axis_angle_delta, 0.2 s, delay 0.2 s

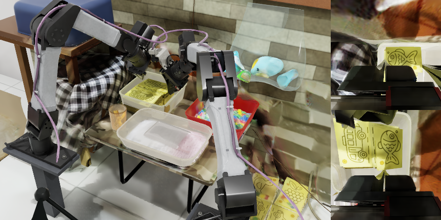R 442 99 55, 12 67 -74, 99 0 16, 0. L 453 224 80, 72 13 -69, 4 -99 -14, 0. Camera -569 -419 721, 74 39 -55, 48 -88 1

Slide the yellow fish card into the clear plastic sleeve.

right rotation: 0.63 0.36 -0.69 0.2
left position: -0.7 0.2 -1.5; rotation: 0.32 0.95 0.01 1.9
